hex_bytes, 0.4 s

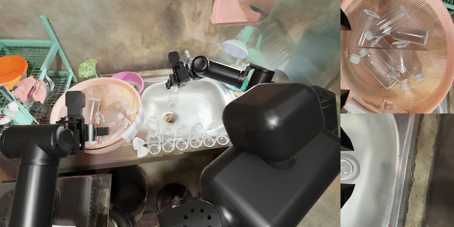R 33 913 849, -16 88 45, 94 1 33, 48. L -269 699 419, -4 83 55, 100 1 6, 80. Camera 972, 1 81 58, 100 -2 0

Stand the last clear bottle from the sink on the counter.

7B08048927FB8097F2A75800800800800800800276
